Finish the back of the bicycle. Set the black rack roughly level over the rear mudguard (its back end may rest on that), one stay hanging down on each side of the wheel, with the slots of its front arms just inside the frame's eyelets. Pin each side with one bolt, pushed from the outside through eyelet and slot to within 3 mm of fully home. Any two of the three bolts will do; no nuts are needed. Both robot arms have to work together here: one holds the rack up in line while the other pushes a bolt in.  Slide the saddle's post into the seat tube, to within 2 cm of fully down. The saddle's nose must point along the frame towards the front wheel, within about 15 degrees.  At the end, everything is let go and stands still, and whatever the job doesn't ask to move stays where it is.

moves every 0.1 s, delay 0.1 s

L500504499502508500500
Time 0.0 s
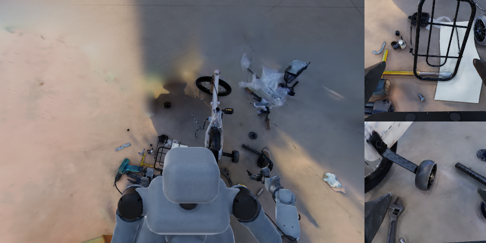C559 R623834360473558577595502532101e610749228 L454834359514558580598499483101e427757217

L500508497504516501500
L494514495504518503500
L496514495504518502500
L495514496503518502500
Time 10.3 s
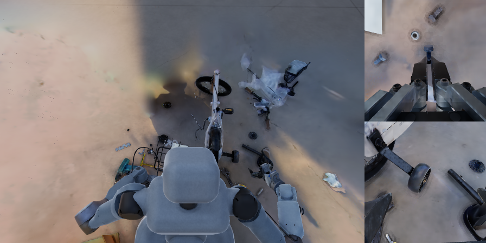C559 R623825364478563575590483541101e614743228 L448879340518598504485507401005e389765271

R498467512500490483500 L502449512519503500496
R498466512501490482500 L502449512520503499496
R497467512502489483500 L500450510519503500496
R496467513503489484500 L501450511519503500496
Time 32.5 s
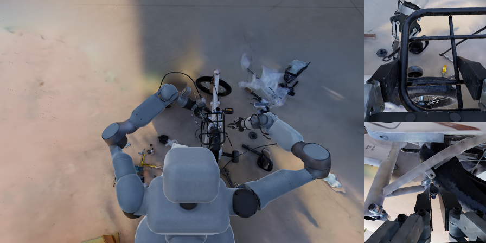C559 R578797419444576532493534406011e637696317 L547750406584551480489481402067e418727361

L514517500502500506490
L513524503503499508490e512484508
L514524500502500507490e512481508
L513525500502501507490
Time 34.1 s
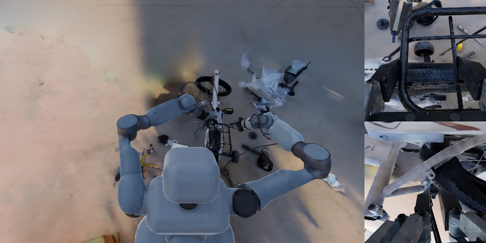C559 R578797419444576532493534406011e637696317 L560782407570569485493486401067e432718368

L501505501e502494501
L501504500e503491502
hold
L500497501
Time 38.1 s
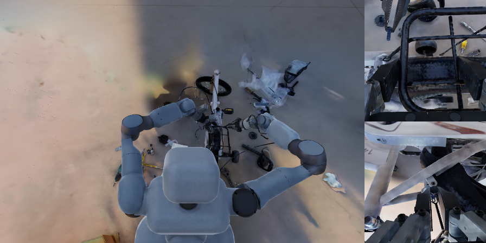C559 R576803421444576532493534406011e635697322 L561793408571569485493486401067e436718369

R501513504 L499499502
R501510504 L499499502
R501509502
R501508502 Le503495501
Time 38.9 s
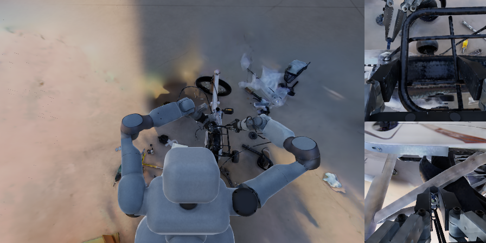C559 R575810424444576532493534406011e632699328 L560793409571569485494486401067e436717369

hold
hold
hold
hold
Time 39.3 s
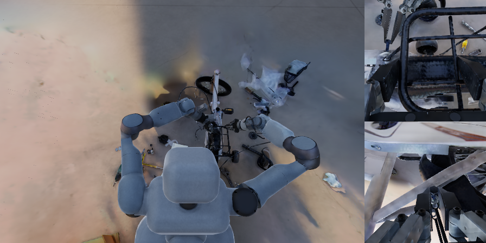C559 R574810424444576532493534406011e632699328 L560793409571569485493486401067e436717369

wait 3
R499499500500500499490
R498499500
R496499501
R497500500
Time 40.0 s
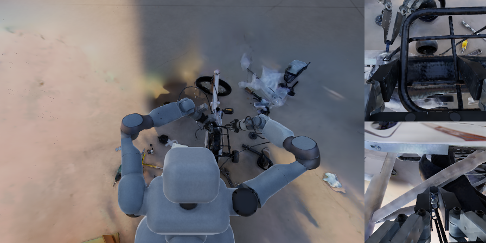C559 R574810424445577532493534406011e632699328 L560793409571569485493486401067e436717369

R497500500
R497500500
R498499501
R498498500
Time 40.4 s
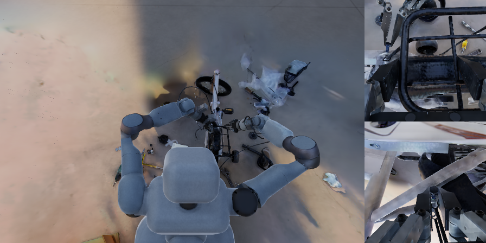C559 R573810424445577532493534406011e632699328 L560793409571569485493486401067e436716369

R498497500
R498497500
R498498500
R499499501
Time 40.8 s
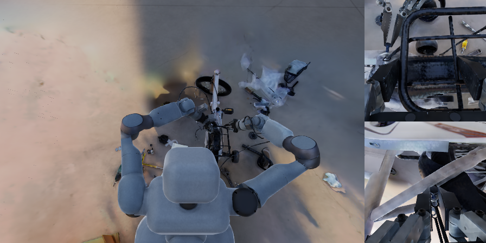C559 R573810424445577532493534406011e632699328 L560793409571569485493486401067e436716369

R499500501
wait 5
R499500500
R498500500
R496500500
R494500500
R493500500
R493500500
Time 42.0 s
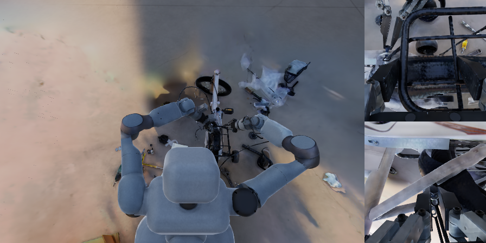C559 R571810424445577532493534406011e631699329 L560793409571569485493486401067e436716369

R496500500
hold
hold
hold
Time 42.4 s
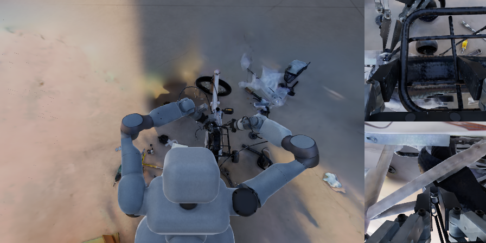C559 R570810424445577532493534406011e631698329 L560793409571569485493486401067e436716369

R498500500
R496500500
R496500500500500500514
R498500500500500500509
R498500500500500500507
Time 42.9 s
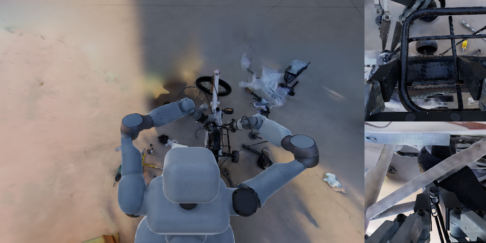C559 R569810424445577532493534406015e631698330 L560793409571569485493486401067e436716369

hold
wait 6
R503500500500500501500
R506500499500500502500
R509501499499499503500
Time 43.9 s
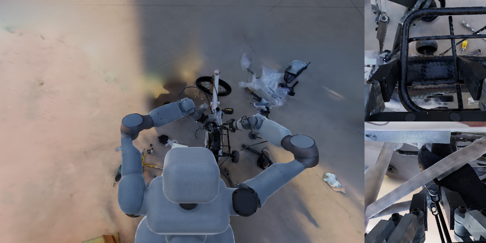C559 R569810424444576532493534406019e631699330 L560793409571569485493486401067e436716369

R510502499
R507502501500500501481
R502501500500500501481
R501502499500500500489
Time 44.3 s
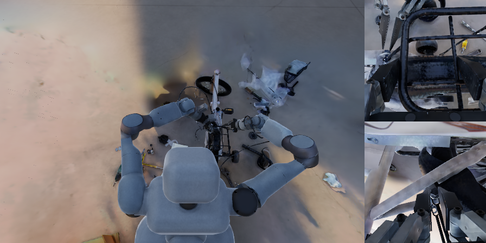C559 R571810424442575531492533406006e631699330 L560793409571569485493486401067e436716369

R501501499
hold
R502501499
R500501499
R498501499
R497501500
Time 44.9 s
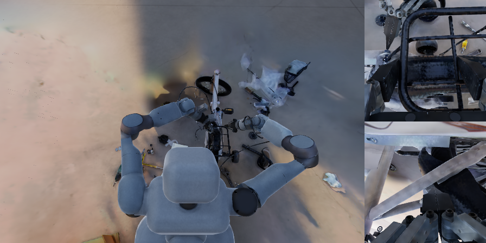C559 R571810424442575531492533406000e631699330 L560793409571569485493486401067e436716369

R496501500
R497500500
R498500499
hold
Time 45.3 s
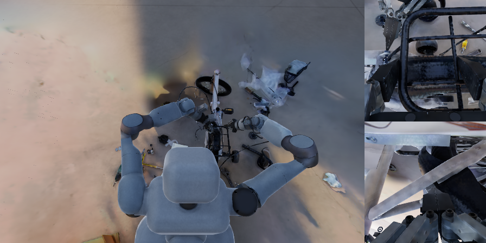C559 R570810424442575532492533406000e631699330 L560793409571569485493486401067e436716369

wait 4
R506499499500502502500
R513497498501504503500
R516493497503509507500
R516490496505513510500
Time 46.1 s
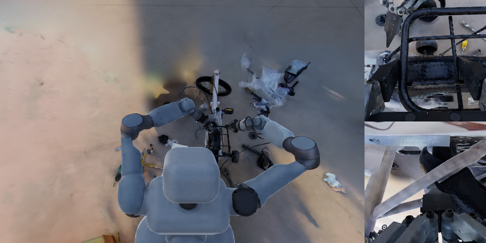C559 R572808424440572535487534407000e633700327 L560793409571569485493486401067e436716369

R513489494505514512500
R510489494504514512500
R510489493504514511500
R510487493504514511500
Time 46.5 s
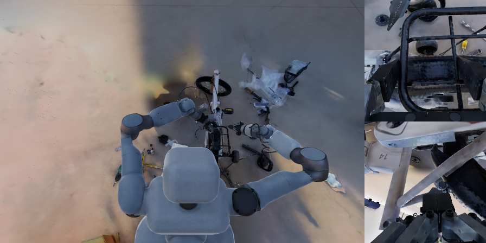C559 R578803423439559552463537415000e639702315 L560793409571569485493486401067e436716369

R509487491502515512500
R508487490501515512500
R508488488501515511500
R508488488501515510500
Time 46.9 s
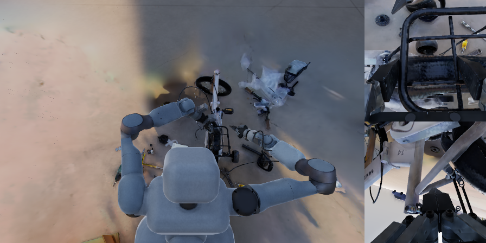C559 R581797420443547567440531427000e642704302 L560793409571569485493486401067e436716369

R507488486499515510500
R506488485497516510500
R506487485497516510500
R504485485497515510500
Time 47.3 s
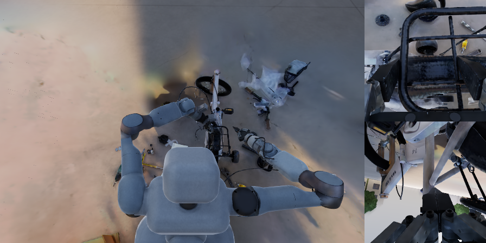C559 R585792416454541579421520443000e644705289 L560793409571569485493486401067e436716369

R504485484495515510518
R503484484494515509518
R502483484494514508540
R501482484493514508540
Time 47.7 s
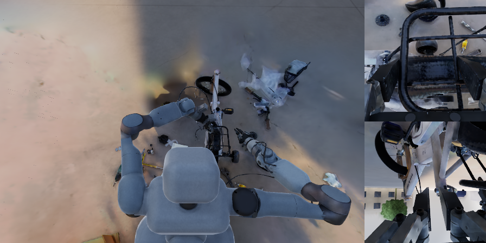C559 R587787409467542584408504461018e644707276 L560793409571569485493486401067e436716369

R499483484491514507540
R496482483490513507539
R491483483489512506527
R490484483488512504514
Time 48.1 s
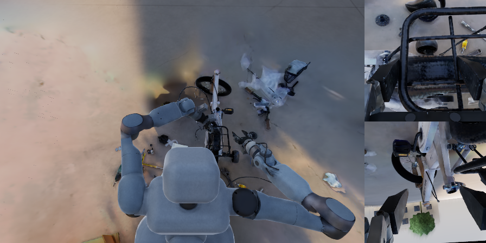C559 R588782402479553583402490482070e643709266 L560793409571569485493486401067e436716369

R484486484487510503500
R482488485486508503500
R478491488485506501500
R478492491485506500500
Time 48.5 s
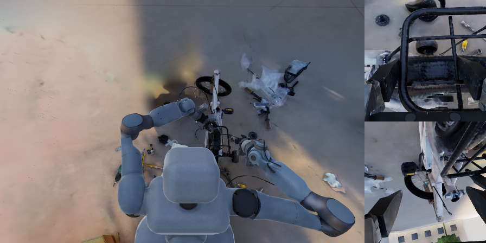C559 R582779395488569571401483501079e643709269 L560793409571569485493486401067e436716369

R476494493485504499500
R477496493484503498500
R477498495483502497500
R479498498483501497500
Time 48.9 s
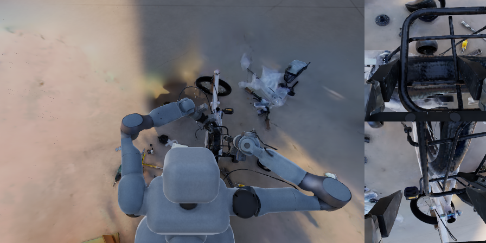C559 R571779389493585552402485510079e644703289 L560793409571569485493486401067e436716369

R490497503491501497500
R492497503493499497500
R488501497490498497500
R487499501491498496500
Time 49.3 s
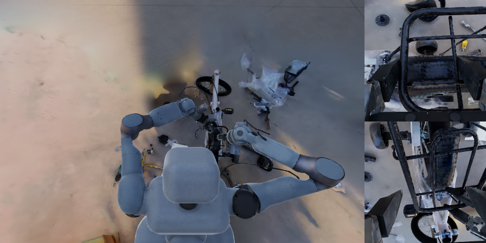C559 R564779387496593536401491512079e641695307 L560793409571569485493486401067e436716369

R495498503495500498500
R496498503496499499500
R495500500495499498500
R494499501495499498500
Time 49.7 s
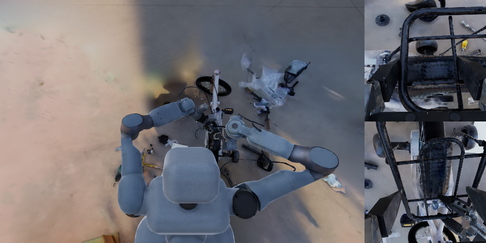C559 R560779386498596526401495510079e637691316 L560793409571569485493486401067e436716369

R495499501496499498500
R496499502496499498500e490484513
R494499501496499499500e488482514
R497499502497500498500
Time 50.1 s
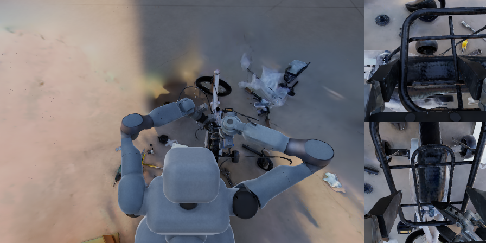C559 R557779385500598520400498508079e633686323 L560793409571569485493486401067e436716369

hold
R502500502
R502500502
R502500502
